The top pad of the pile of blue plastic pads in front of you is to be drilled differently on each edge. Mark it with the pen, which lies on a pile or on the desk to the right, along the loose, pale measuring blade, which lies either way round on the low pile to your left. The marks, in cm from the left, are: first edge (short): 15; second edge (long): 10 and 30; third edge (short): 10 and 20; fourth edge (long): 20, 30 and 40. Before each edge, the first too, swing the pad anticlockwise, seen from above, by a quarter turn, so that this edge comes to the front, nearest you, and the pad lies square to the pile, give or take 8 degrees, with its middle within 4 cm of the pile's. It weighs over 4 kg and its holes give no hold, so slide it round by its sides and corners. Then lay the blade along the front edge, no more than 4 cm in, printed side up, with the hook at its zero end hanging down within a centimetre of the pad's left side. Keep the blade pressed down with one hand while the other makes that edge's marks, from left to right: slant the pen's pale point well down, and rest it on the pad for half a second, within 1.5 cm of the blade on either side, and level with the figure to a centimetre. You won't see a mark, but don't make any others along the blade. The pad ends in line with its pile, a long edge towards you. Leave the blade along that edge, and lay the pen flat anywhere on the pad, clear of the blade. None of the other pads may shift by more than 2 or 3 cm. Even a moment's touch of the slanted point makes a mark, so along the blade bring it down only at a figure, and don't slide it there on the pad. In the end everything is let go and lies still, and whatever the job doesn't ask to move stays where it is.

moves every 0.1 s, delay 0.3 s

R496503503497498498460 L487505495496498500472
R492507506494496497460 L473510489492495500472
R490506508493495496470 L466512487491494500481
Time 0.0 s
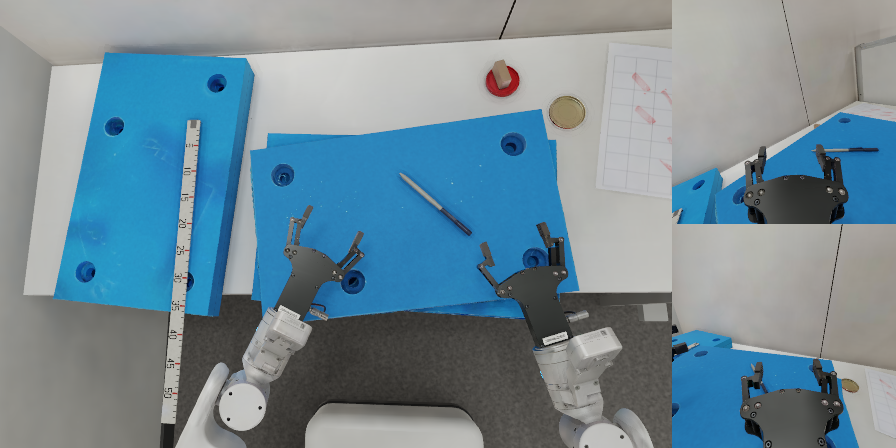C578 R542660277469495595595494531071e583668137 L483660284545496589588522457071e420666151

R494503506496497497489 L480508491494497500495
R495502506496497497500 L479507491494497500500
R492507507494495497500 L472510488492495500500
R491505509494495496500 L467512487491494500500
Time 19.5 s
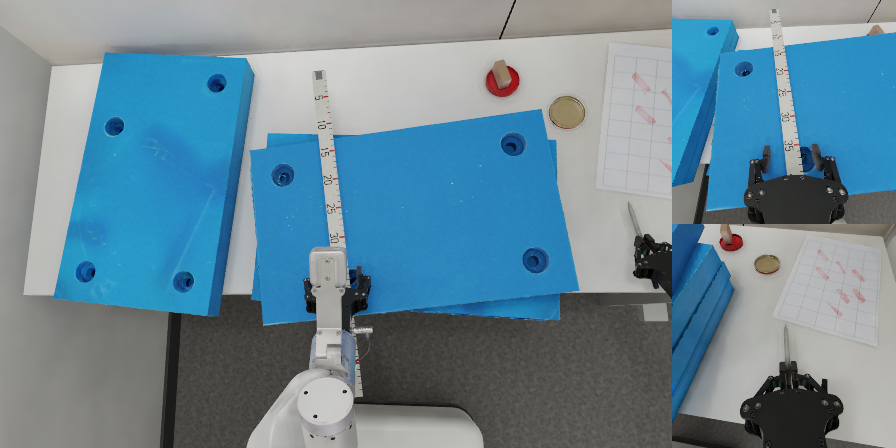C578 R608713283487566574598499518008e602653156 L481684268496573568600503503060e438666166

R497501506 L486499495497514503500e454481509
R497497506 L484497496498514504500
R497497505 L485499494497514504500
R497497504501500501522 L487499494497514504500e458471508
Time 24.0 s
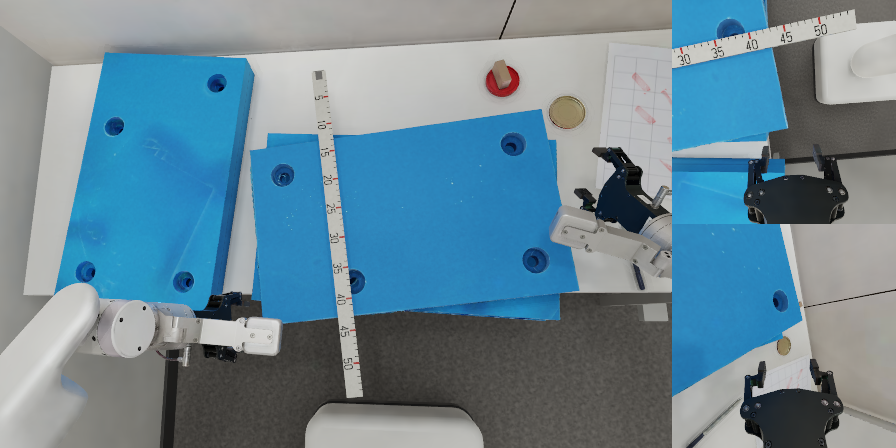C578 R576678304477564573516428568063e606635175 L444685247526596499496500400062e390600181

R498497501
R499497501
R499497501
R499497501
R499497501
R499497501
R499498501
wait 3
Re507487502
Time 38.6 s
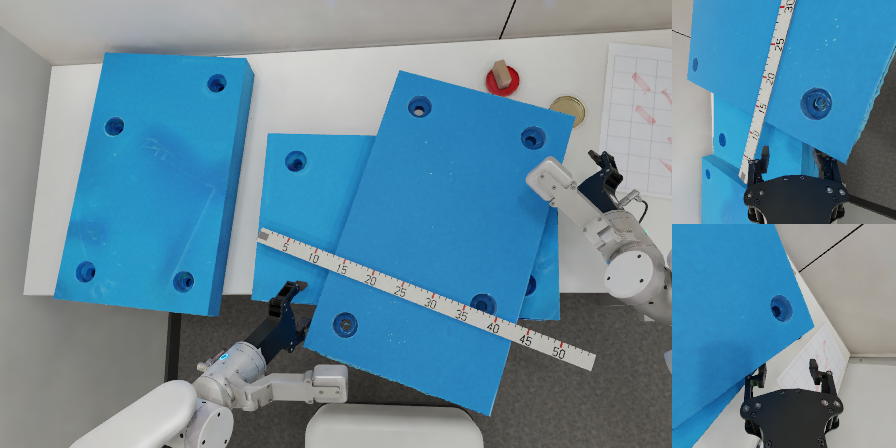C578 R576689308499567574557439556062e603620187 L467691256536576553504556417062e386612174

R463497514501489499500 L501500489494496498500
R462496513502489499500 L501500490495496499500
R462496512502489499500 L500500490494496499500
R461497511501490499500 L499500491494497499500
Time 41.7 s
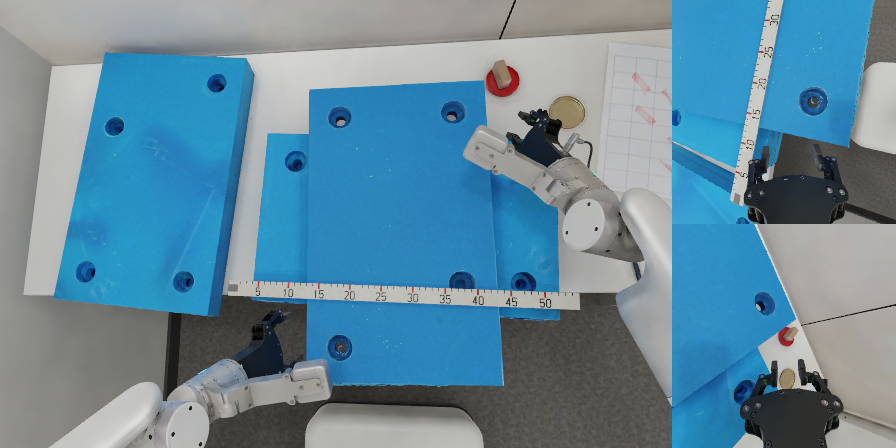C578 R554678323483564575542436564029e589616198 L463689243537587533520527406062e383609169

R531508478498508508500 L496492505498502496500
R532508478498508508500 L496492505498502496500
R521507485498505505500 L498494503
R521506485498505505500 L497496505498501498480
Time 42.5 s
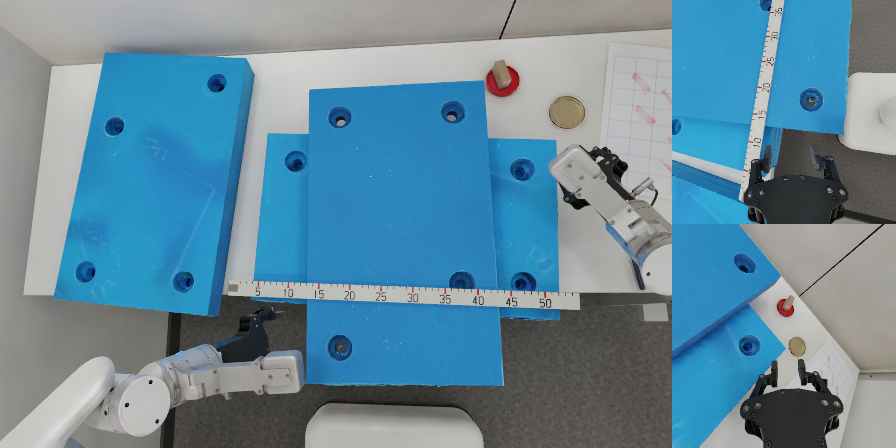C578 R574681308484564575566450557029e607618184 L461683244547585524515519403051e382607169

R523506481498507508500 L498499508497503496500
R533508478497508508500 L496499511498503496500
R522506485498505504500 L498499508
R521505485499505505500 L498500507498501498500
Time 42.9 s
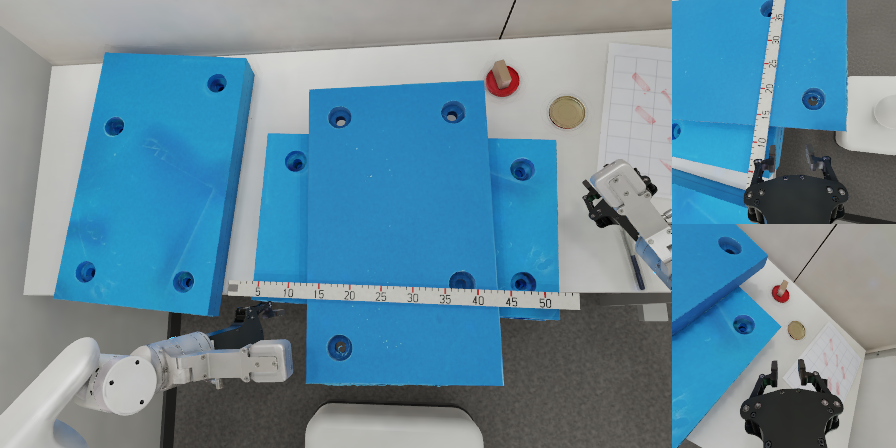C578 R583683301485564575575458551029e613618177 L460682247552583519512515402043e383607170

R523506481499507508500 L498500508497503496500
R533509478498508507500 L496500512497503496500
R521506485498505504500 L497501508498501498500
R518511486498506506500 L498501508498501497500
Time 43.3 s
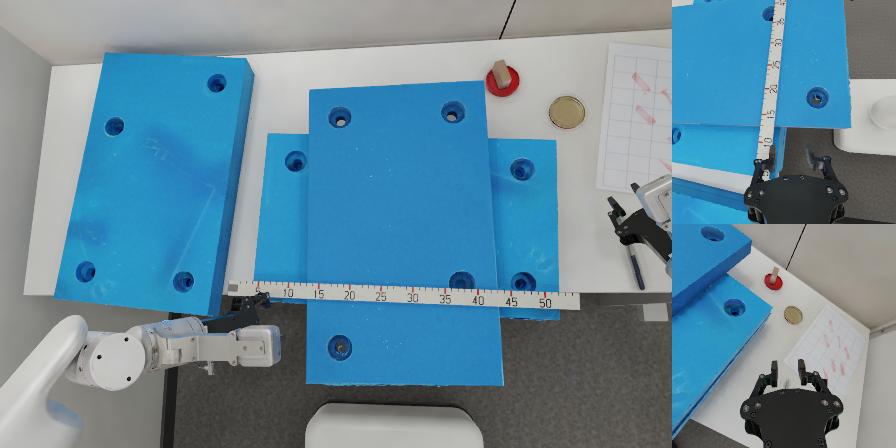C578 R592685295485564575583466545029e618618170 L459682250556582515508512401043e385608173

R519517484498508509500 L497501510497503495500
R522519484497508507500 L496501510497503496500
R515526490497508507500 L497501510497503497500
R509532494498508508500 L497501511497503496500
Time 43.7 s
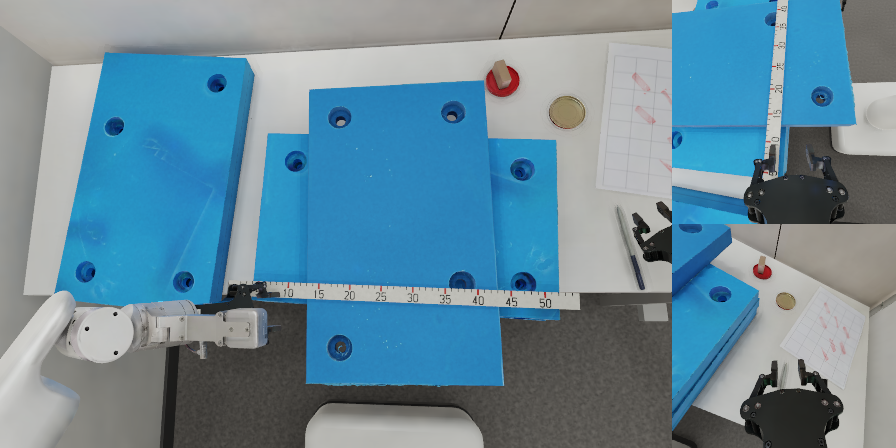C578 R601688288485564575590476538029e621618164 L457681253560579510505508400043e387609177

R505535494498507508500 L497501511497502496500
R503530496498506506500 L497502508498502497500
R501524498498505505500 L499501507498502498500
R498519499499504504500 L499501505
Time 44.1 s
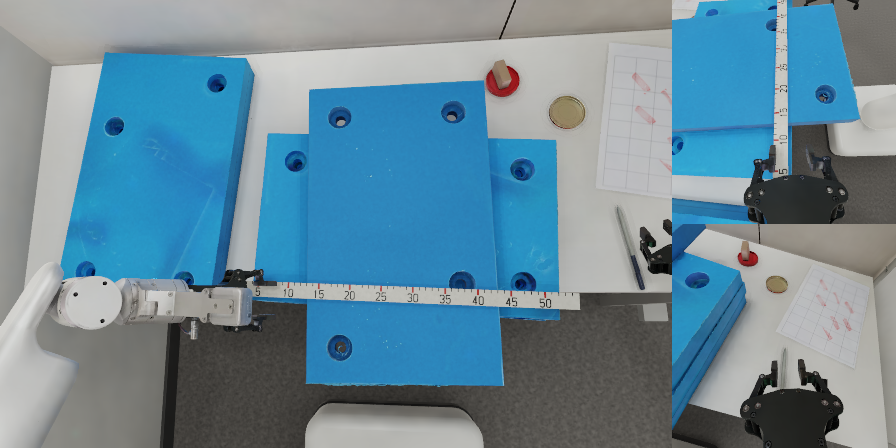C578 R607698284487565575595488527029e621621162 L456681257565576503500504400043e392610182

R499516500499503503500 L500501504499500498500
R499514499499502503500 L500501503
R499510500499502502500 L500502503499501499500e506495507
R499509499499502502500 L500501502e506493507
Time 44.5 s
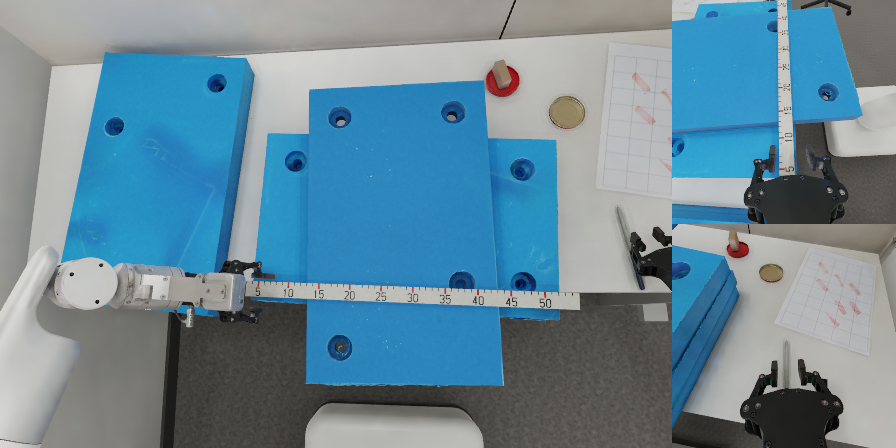C578 R608707284487565575598495521029e619625163 L455681260567574500498502400043e395611186

R499508500 L498500503499501500500
R500509500500502502500 L499500503
R499509500500502502500 L500501503
R499507499
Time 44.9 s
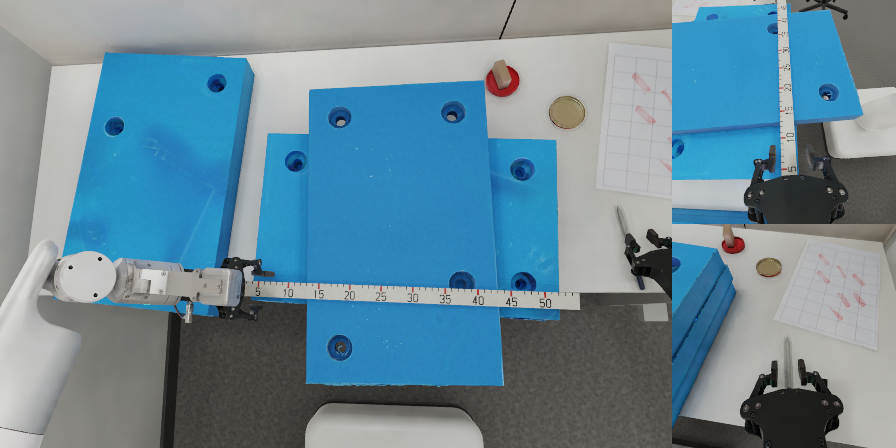C578 R608711284488565575598498518029e617627165 L454681261568573498496500400043e397610188

R499503499
hold
hold
hold
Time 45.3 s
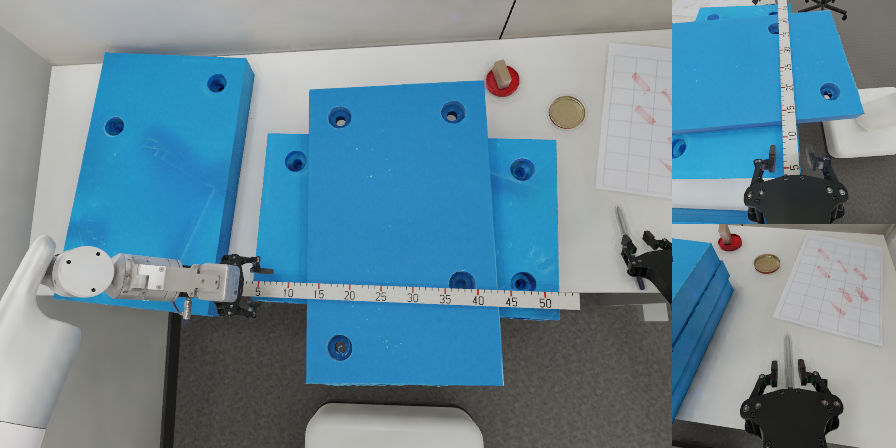C578 R607714284488565575599499517029e616629165 L454681262568573498496500400043e398611189

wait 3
R500512501500501500500 L500511499
R501525501499502500500 L500523499
R500523499 L500520499
R499513498 L500511499
R500507499 L499506501
R500507499 L499506500
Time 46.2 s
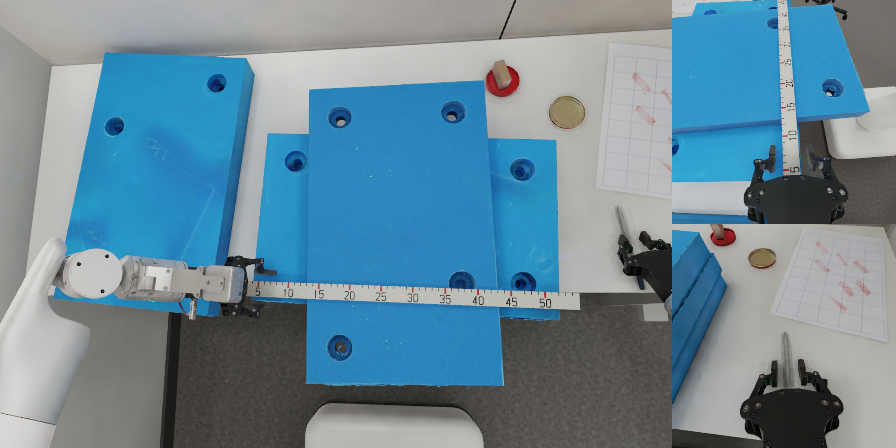C578 R608719284489565575599500515029e614631167 L455687261569573497496500400043e399613190

R500505499 L500504500
R500505497 Le502496503
R500505497499500500471 L499501500500500499460e502496503
R500505497499500500471 L498499501500500500460
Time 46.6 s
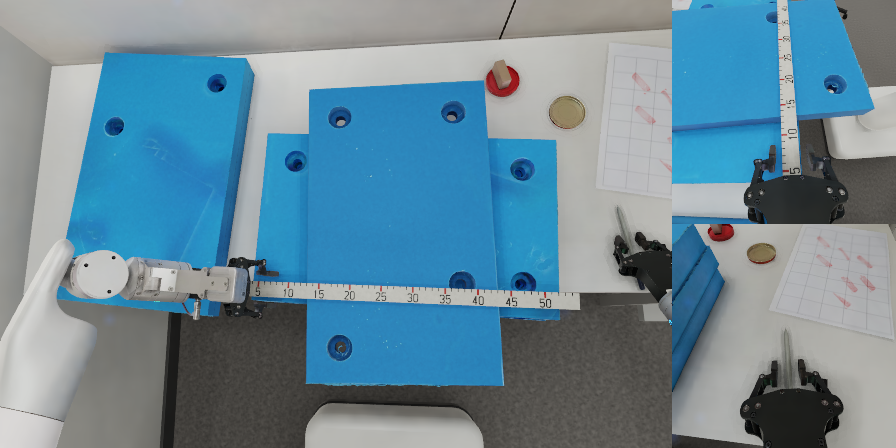C578 R608721285489565575599500514029e613633168 L455689261569573497496500400043e400614190

R499504497499500500483 L499499501500500501471
R500503498499499500493 L500499501500500500477
R500503498499499500493 L500500501500500500477
R500503498499500500493 L500500501500500500477
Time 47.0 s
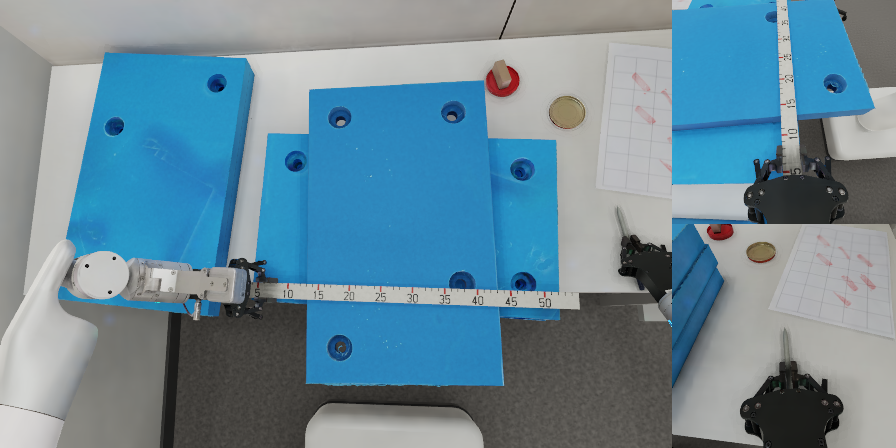C578 R608721284489565575599500514008e613633168 L455690261569572497496500400024e401613191

R500503498
R500503498
R500503498
R500503498
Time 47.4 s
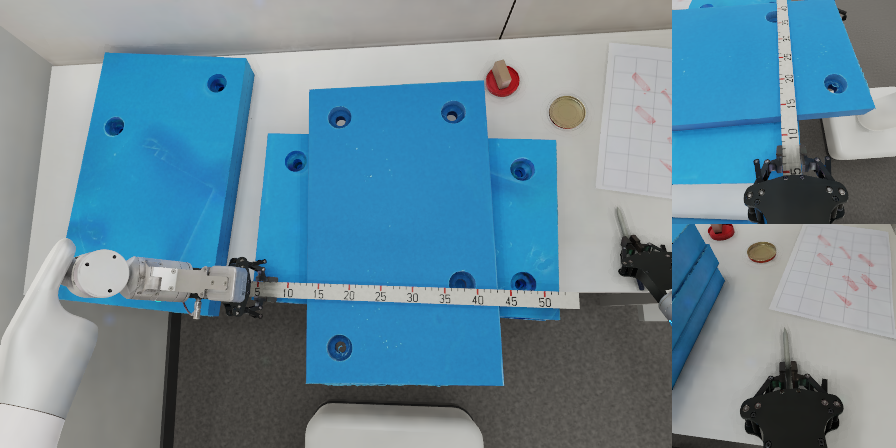C578 R608721284489565575599500515008e613633167 L455690261569572497496500400024e401613191

R500496498 L500494500
R500489498 L500488500
R501476500 L499478501
R502465503 L499471502
R503459504 L505480498
R503458503 L510492492
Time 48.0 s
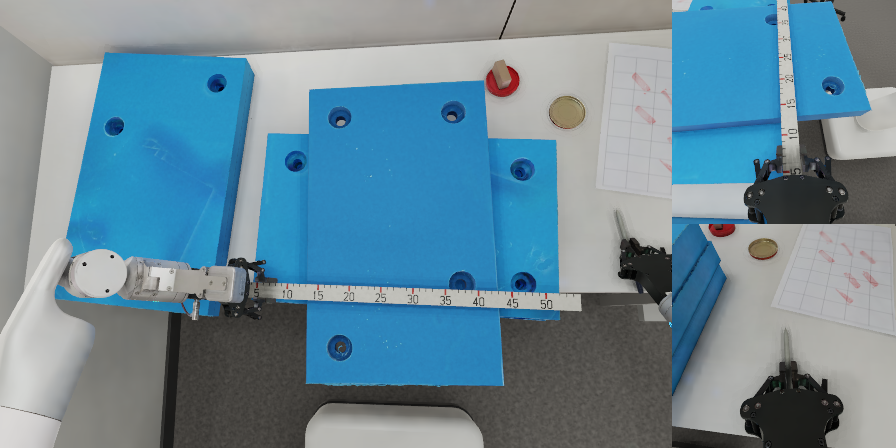C578 R607719283489567573599501515008e615630166 L455686261569572496496499400024e399611190

R503470503 L507498492
R502470503502495496493 L505499494e495490497
R500465502500489492493 L507499493e495489496
R502465504500490493493 L506499492
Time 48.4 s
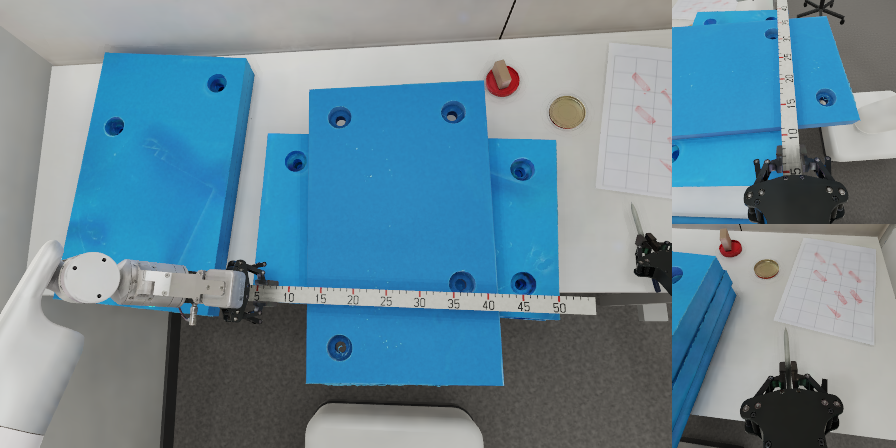C578 R607706283489567574599501515008e619625163 L457681259569572497496499400024e397608188

R503464504501491493493 L507498493500499500490
R501462502500489492493 L509499492
R502464503500490493493 L507499492
R501463504501490493493 L507499492
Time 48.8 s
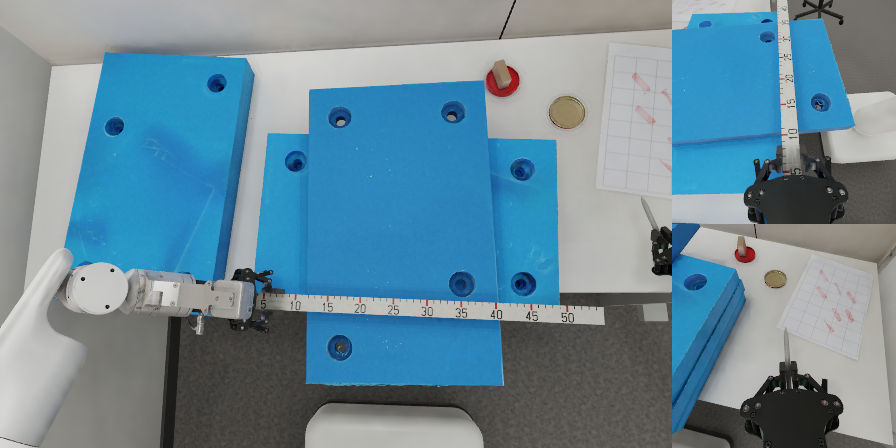C578 R607694283485569571595490529008e622618161 L460681256569572497497499400024e395606187

R500462502500488491493 L508499492
R500466503501491493493 L507499493
R497465502501490493493 L507499492501499501490
R494465497499486490493 L510499490
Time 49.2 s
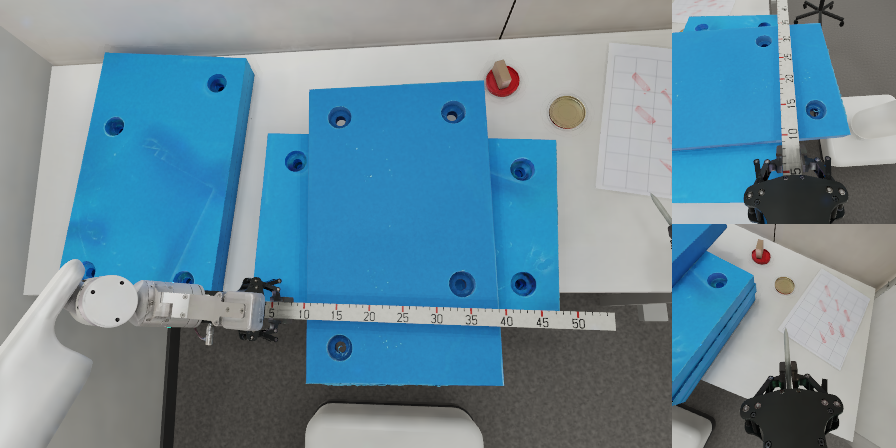C578 R607683283482572567588482543008e623613161 L463681253569572497497499400024e393605185

R496472500500491494493 L507499492
R492475498501491494493 L507499493
R487476491499486490493 L509500491
R480473489499484489493 L511499488
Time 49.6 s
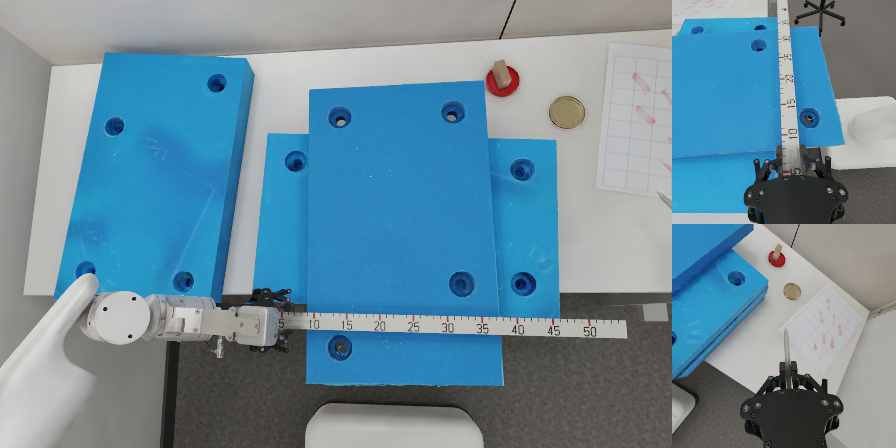C578 R605669282480575563577472558008e624608161 L467681248569572498497500400024e391605183

R477475488500485489493 L511499488500499500490
R473482485500485490493 L511499489
R471487483499485490493 L511499488
R481492489499490494493 L507499493
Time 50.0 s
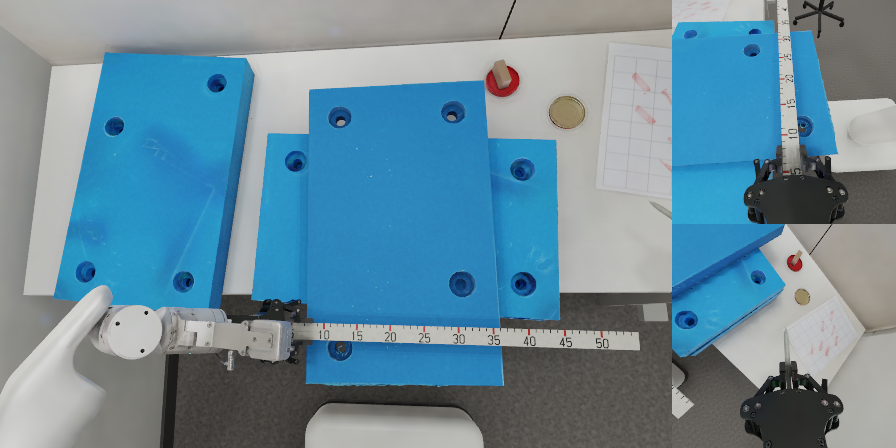C578 R598662277480580556558463573008e624605161 L472682244569572499499500400024e390604181

R480494489500491494493 L506499493
R474498483500489492493 L508500492
R474498484499489493493 L507499492
R477497485499489493493 L507499493
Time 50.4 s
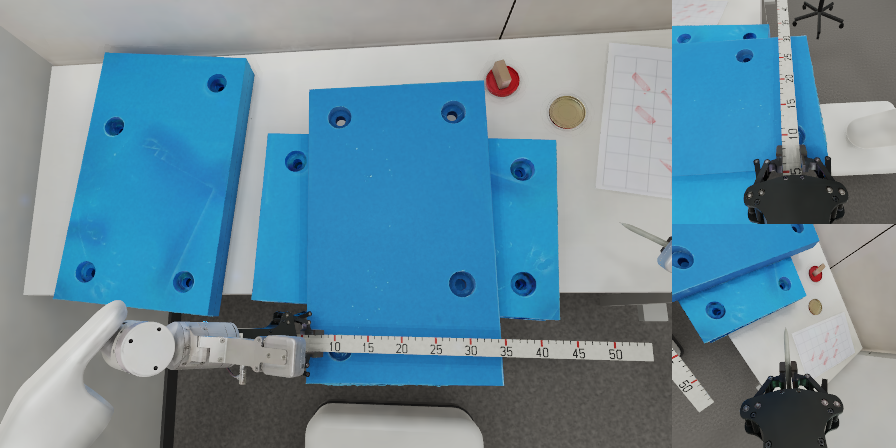C578 R590659272480583552542460581008e625603160 L475682241569572499499500400024e389604180

R472497483499488492493 L508500492500499500490
R474497485499490493493 L508500492
R474497485500489493493 L507500492
R471498482499488492493 L508500491
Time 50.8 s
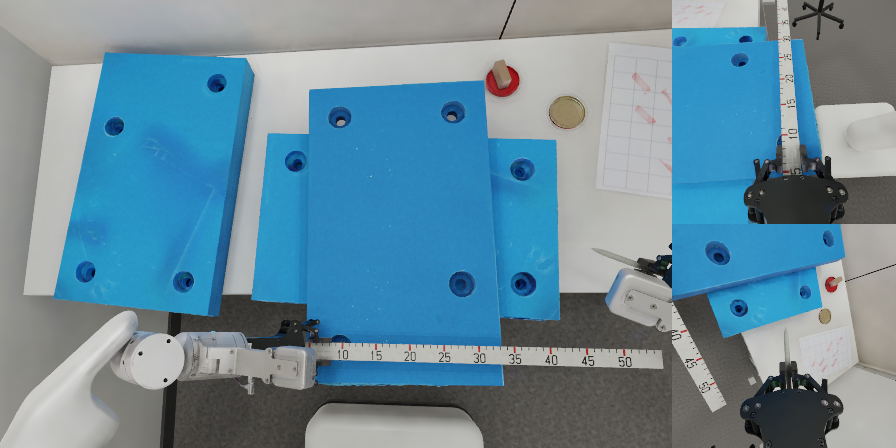C578 R578659264483587546521457588008e624602161 L479682237569572499499500400024e389604180

R474498484499489493493 L508500491
R474497486500489493493 L508500491500499500490
R471498483499488492493 L508501490
R473498484499489493493 L507500491
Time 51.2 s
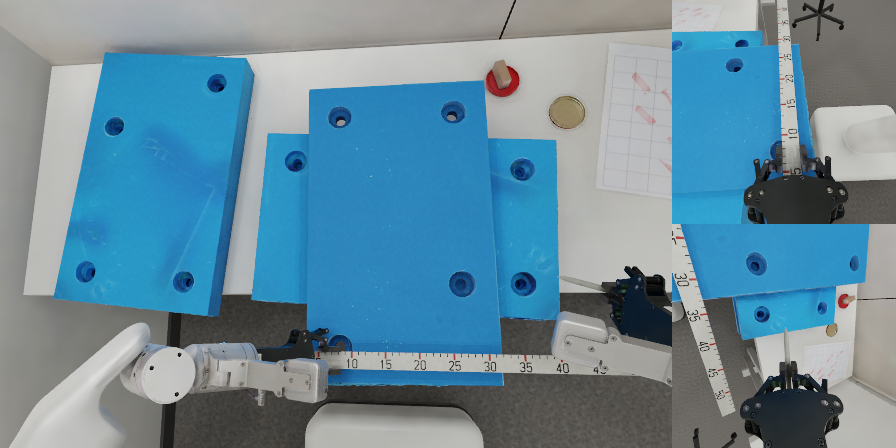C578 R567659257485589542503458591008e623601164 L482681234569572499499500400024e388604179

R474497485499489493493 L506502493
R472498483499488491493 L505503494
R474498485500489493493 L504503495
R473498485499489493493e489482515 L502504497
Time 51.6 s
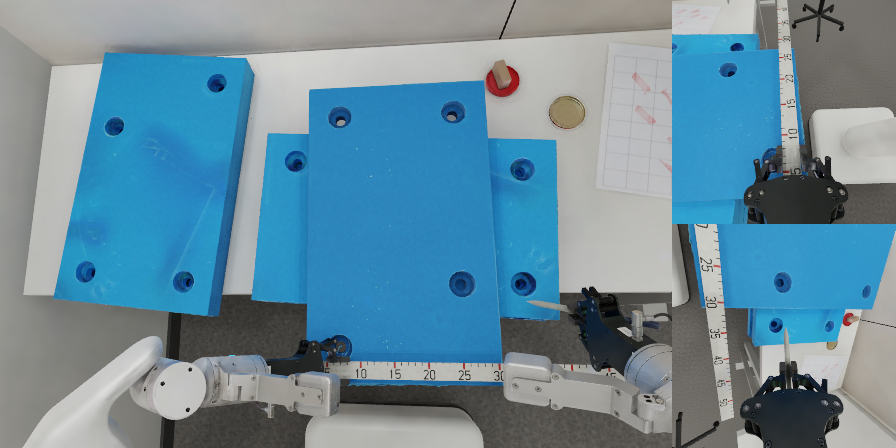C578 R558659251489591539487460591008e621599168 L485682231569572500500500400024e388605178

R474498484499489492493e487478517 L501505498
R475493488501489493493 L501505498
R486495493501493496493 L501503499
R489498494500495496493 L500503500
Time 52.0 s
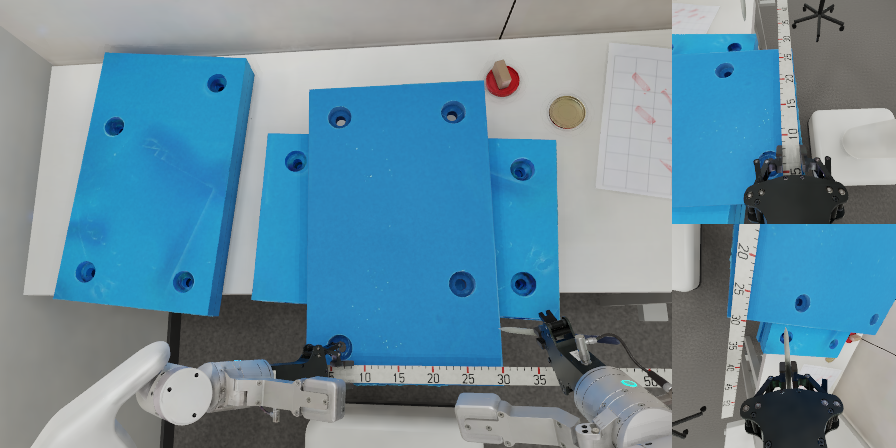C578 R546660243494594535467465588008e617595175 L486683230569572500500500400024e388605179

R489499493499495496493e490482508 L500503501
R487498493500494496493e490478508 L499504500
R491495497501495496493 L499503500
R492497496500496498493 L500502500
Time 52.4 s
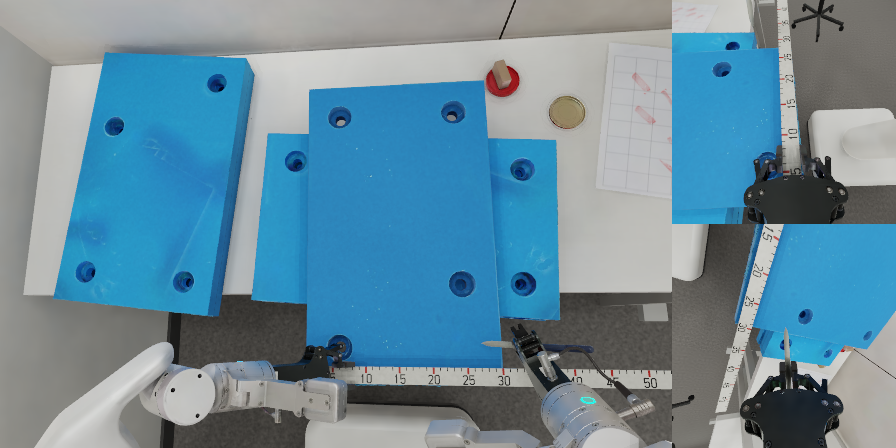C578 R541660240496594533459468585008e614591179 L486684229569572500500500400024e388606179

R494499496500497498493 L500502501
R494499496500497498493e493484503
R494498496500497498493e491480502 L499502500
R495495499501497497493
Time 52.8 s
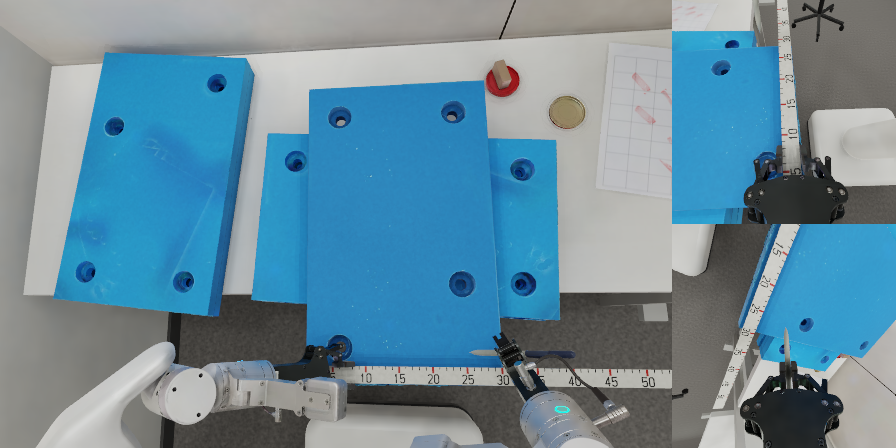C578 R537659238498594533452470582008e610585182 L486685229569572500500500400024e388606179

R496497499 L500501500
R499499499
hold
hold
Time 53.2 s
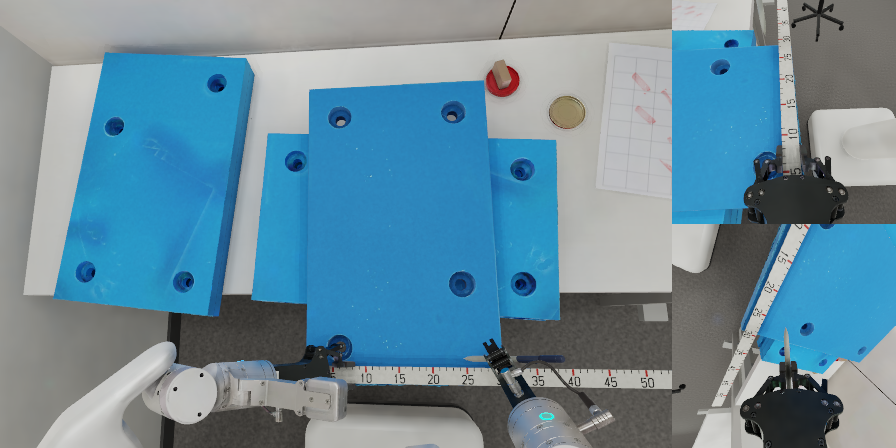C578 R535659237499594533449471581008e608581183 L486686229569572500500500400024e389606179

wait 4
L500504501
L500508501
L500509501
Re497490498 L500508500
Re497490498 L500504500
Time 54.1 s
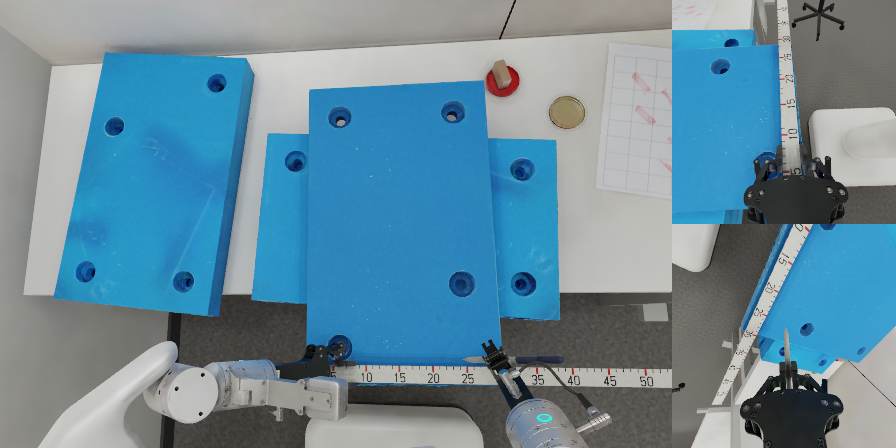C578 R535659237499594533448472581008e607580183 L486687230569572500500500400024e389606179

R500497502
L500500500500499500514
L500500500500499500512
L500500499500500500510
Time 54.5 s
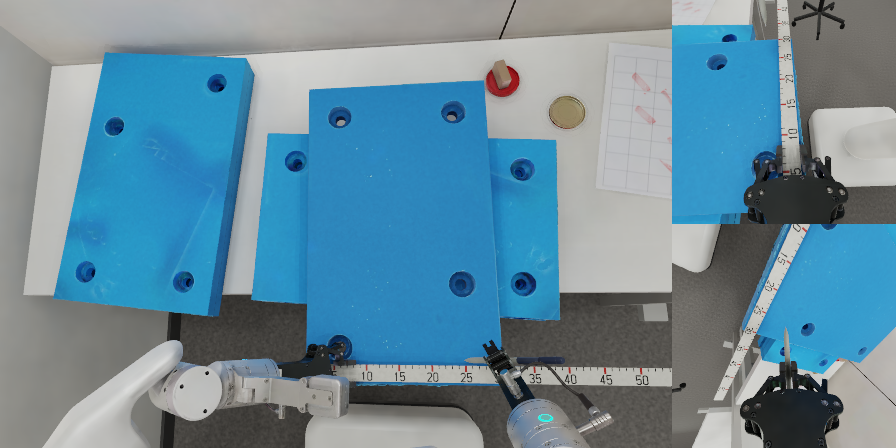C578 R535659237499595533449472581008e607578183 L486689230569572500500500400024e389607180

hold
hold
hold
hold
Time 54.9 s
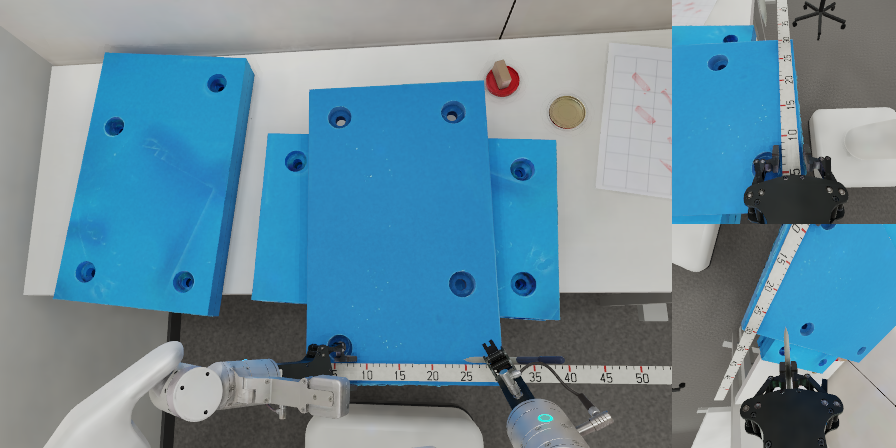C578 R535659237499594533449472581008e606578183 L487689230569572501501500400035e389607180

R492504501500497500493 L499494500
R485509501500495500493 L499487500
R483511501500494500493 L486489502
R483511502500494500493 L472496502
R483510502500494500493 L479504502500499500472
R482511502500494500493e486498510 L493507502500499500472
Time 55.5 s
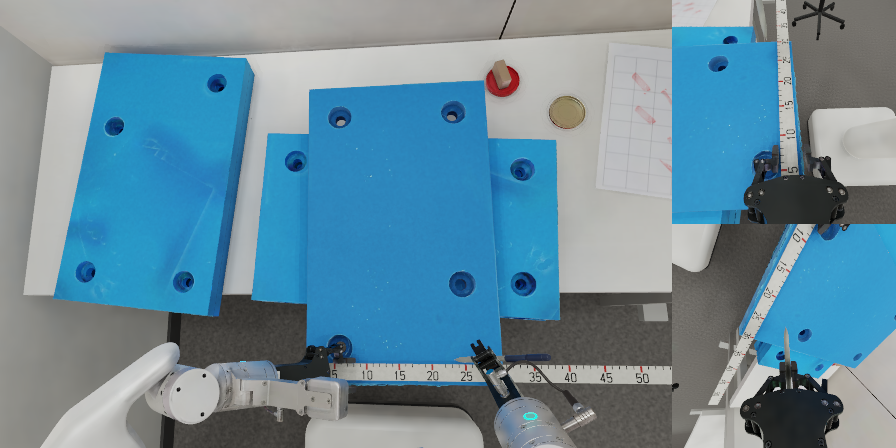C578 R531661237498594533445471578008e604578185 L485687229569572500500500400035e388607179

R482511502500494500493e486498510 L500507500500500500482
R484510502500494499493 L500508500
R485509502500495500493 L499506500
R487509501499496500493 L499504499
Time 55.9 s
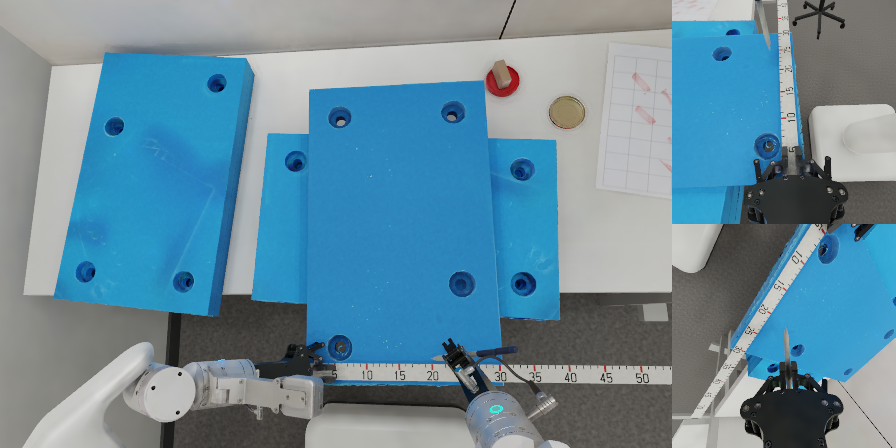C578 R524665238494594533438471573008e600579189 L479688230569572501501500400007e386606176

R490507501500496500493 L498504499
R494504501 L498504499
R496504500 L498504498
R495504501499498500493 L498505498
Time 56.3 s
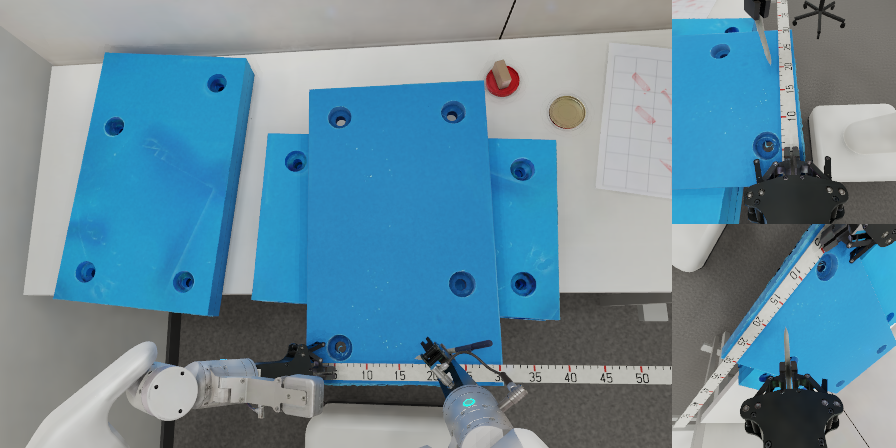C578 R517669238492594532432471567008e595579193 L479689230570572501501501400003e386607176

R494504501 L497505498
R494504502500498500493 L497506497
R493505501 L497507497
R495503501500499500493 L496507497
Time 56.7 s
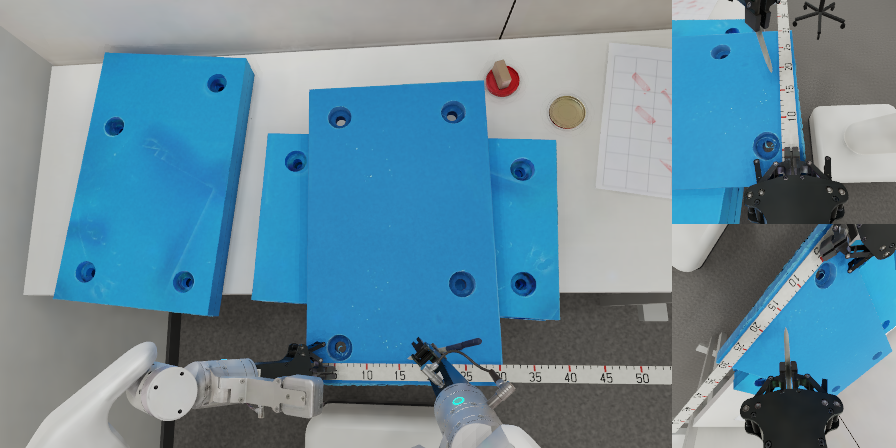C578 R516670238491595531430472566008e594580194 L479689230570572501501501400003e386607176

R498502501 L496506497
L497506497
L497507497
L496506497
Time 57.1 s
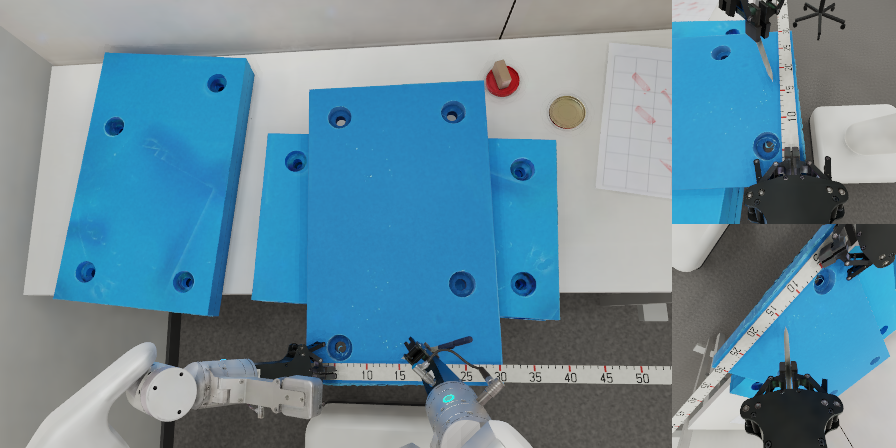C578 R514671238491595531429472564008e592581195 L479689230570571501500501400003e386607176

L496506497
L497506497
L497506497
L497507497
L496507497
L496506497
L497506497
L497506497
L497506497
R500505499 L496506497
R500509497 L496506497
R500511496 L497507497
R500510496 L497507497
R501507497 L496506497
R501506498 L496506497
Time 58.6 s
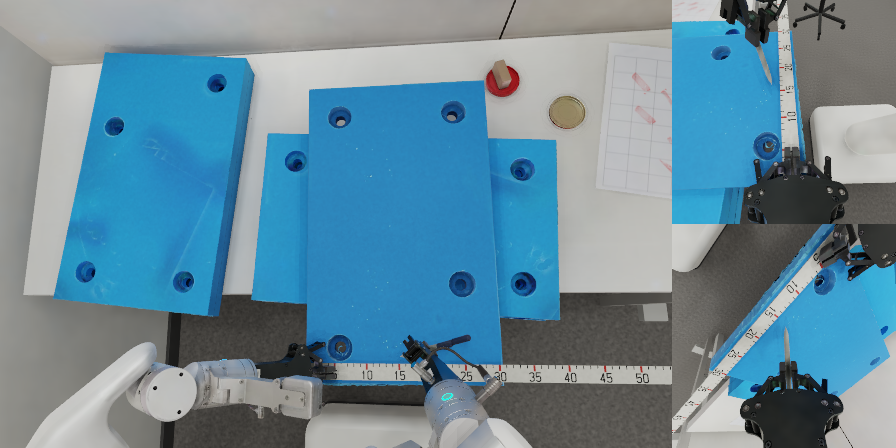C578 R513674238490594532429471564008e592582196 L479689230570571501500501400003e386607176

R501507498 L497506497
R501508498 L497506497
R502508498 L496506497
R501505499 L496506497
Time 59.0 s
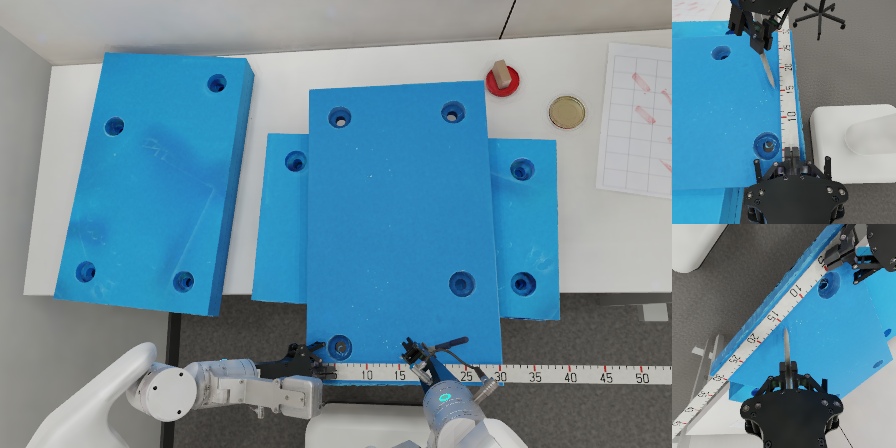C578 R513676238490594532429471564008e591583196 L479689230570571501500501400003e386607176

R501503499 L497507497
R502502499 L497507497
R502502499 L496506497
R502502498 L496506497
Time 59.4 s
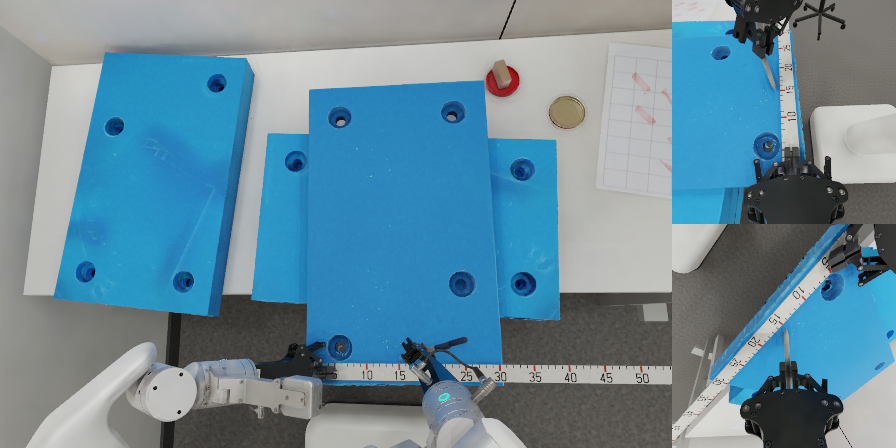C578 R513677238490594532429471564008e591584197 L479689230570571501500501400003e386607176

R502502498 L497506497
R502502499 L497506497
R502502499 L496506497
R502502498 L496506497
R502502498 L497506497
R502502499 L497507497
R502502499 L496507497
R502502498 L496506497
R502500498 L497506497
R502497499 L497506497
R502490499 L498503499
R502484500 L500500500
R514487507501506504493 L500494500
R525494513501512507493 L500487500
R533500515500515509493 L507490501500500500539
R534502514499515510493 L514496502500500500539
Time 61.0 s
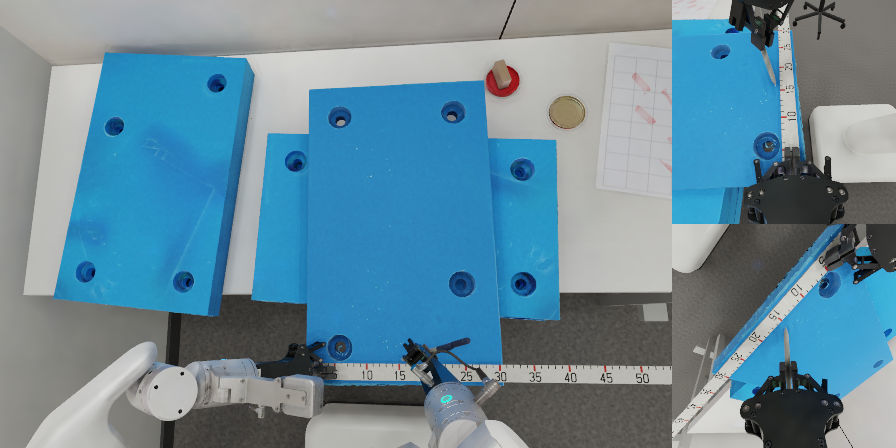C578 R515673239489594532431470566008e595583194 L479689229569572500501500400003e387607176

R522502508499509506493 L511499500500500500527
R521502509500509505493 L511500500500500500509
R527502513500513508493 L514501501
R535503515499516510493 L511503500
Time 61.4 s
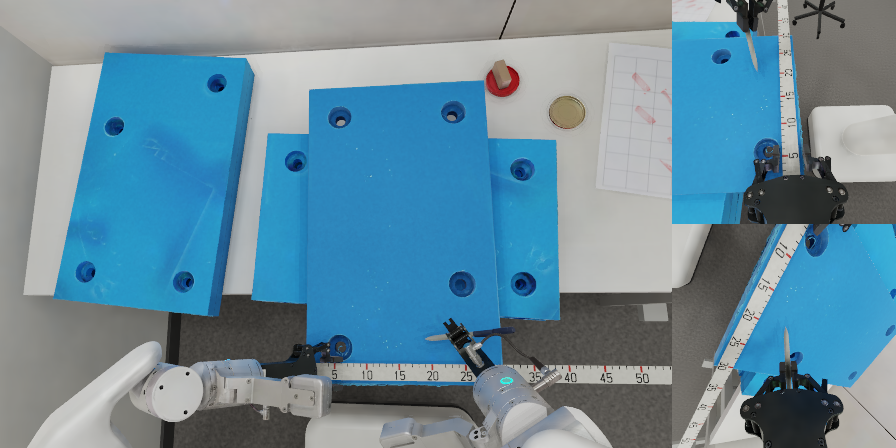C578 R525673244485593534447463576008e605586188 L482687230569573500501500400037e387606177

R536503515500515510493 L504505500
R535503515500515509493 L501506501
R535503515499516509493 L501507500
R521502509499509506493 L500504500
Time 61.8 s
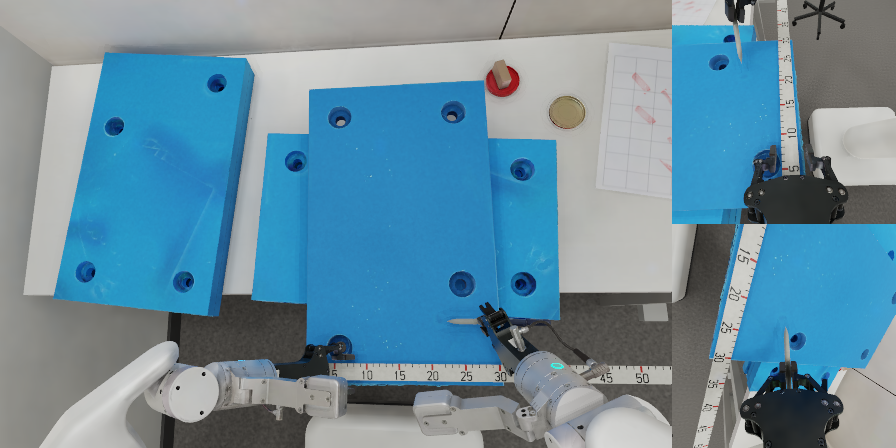C578 R536673249480590538466457584008e612590181 L486688230569573500501500400042e389607179

R522502509500509506493 L499503500
R528501513500513508493 L499503499
R536503516500516509493 L499503499500500500460
R535503516500515509493 L499503499500500500460
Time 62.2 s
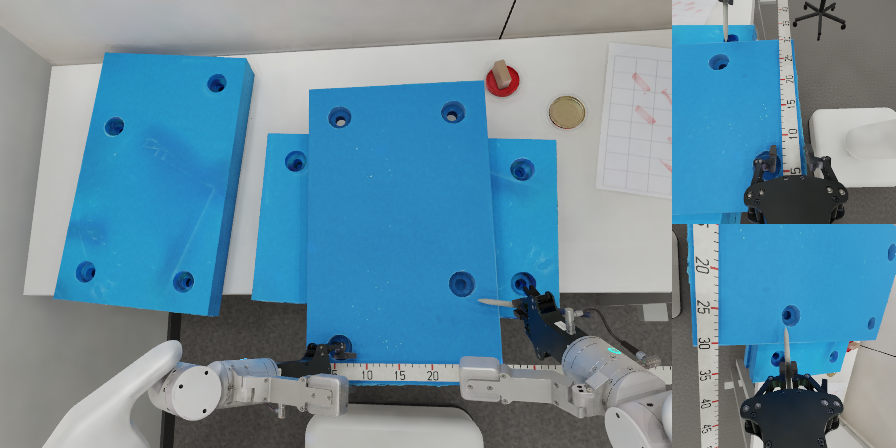C578 R547674254477588542485455588008e618594173 L486689230569572501501500400042e389607180

R535503515499515509493 L499503499499500501472
R535503515500515510493 L498502499499500501477
R522502508500509505493 L498502499500500501477
R522503508499509505493 L498502499500500501477
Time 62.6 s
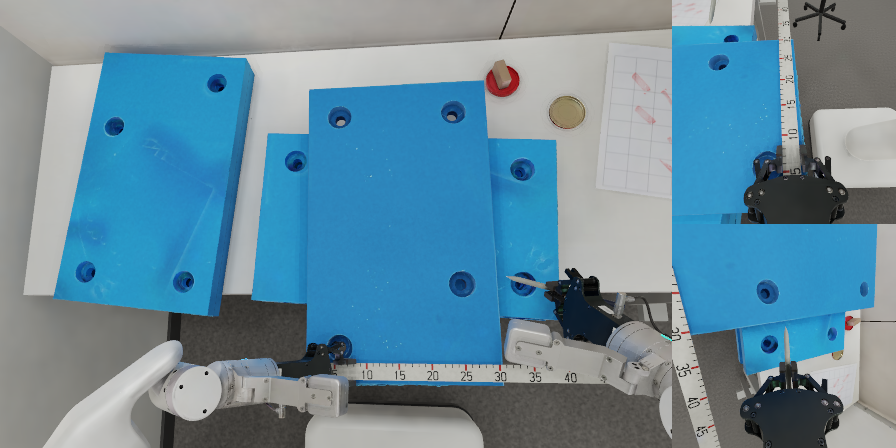C578 R559675261475585547510454588008e622597167 L486689230569572501501500400024e389608180

R526502513500512508493 L498502499
R536503516500515509493 L498496500
R535504514499515509493 L498491500
R535503515500515509493 L500486500
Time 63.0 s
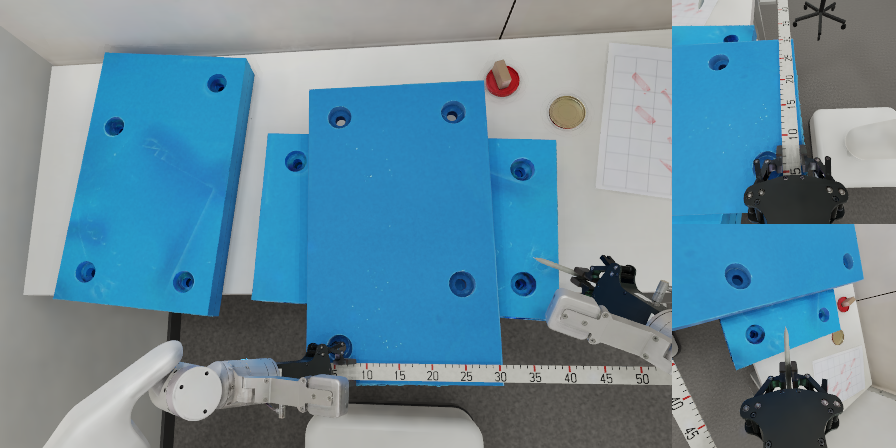C578 R571675267473581552531456584008e624599163 L486689230569572501501501400024e389607180

R534503515500515509493 L501484501
R531503513500513508493 L490489512500502499490
R527503511500511507493 L480495523500503499490
R524503510500510506493 L476498529501502500490
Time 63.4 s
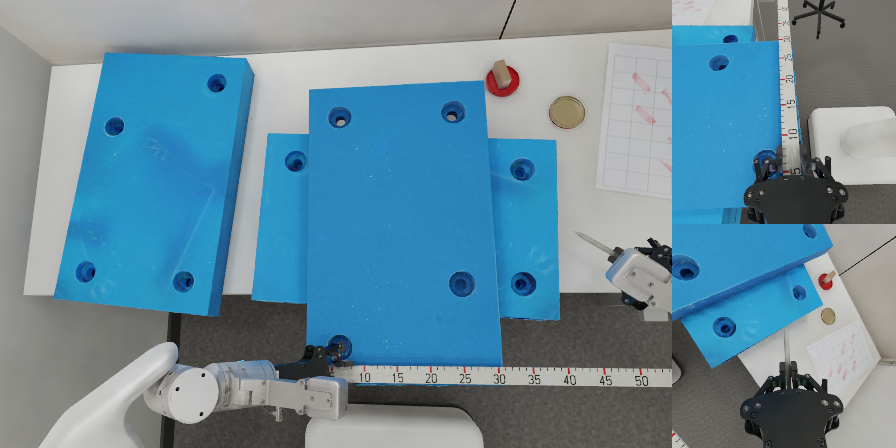C578 R585676273474577558554462575008e624600161 L486686229568573500500500400024e389606179

R522503510500510506493 L477497527501503500490
R521503510500510507493 L476497528501504500490
R520504509499509506493 L478497528501503500490
R518507507499509506493 L478498528501503500490
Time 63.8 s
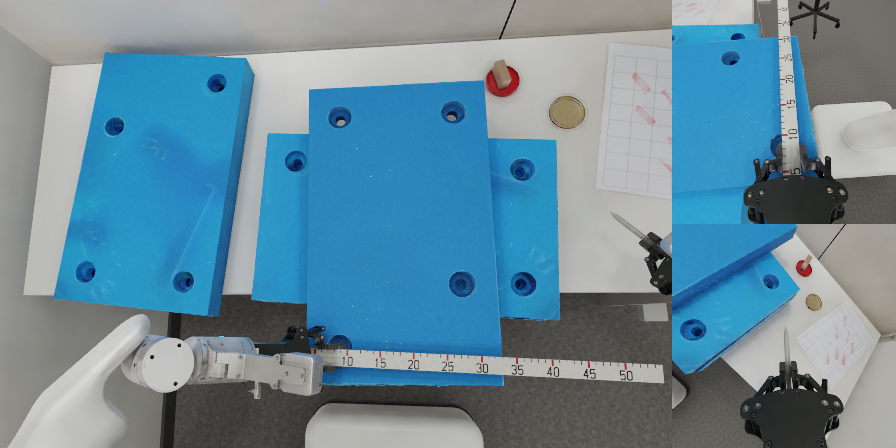C578 R594676277476575562567467566008e624602161 L478685237569572496496499400024e390605181

R515509507500510506493 L477498528501504500490e513507514
R514511506500510506493 L477499527500503500490
R511517505500509506493 L478500526500503500490
R510524504500509506493 L477500527500503500490
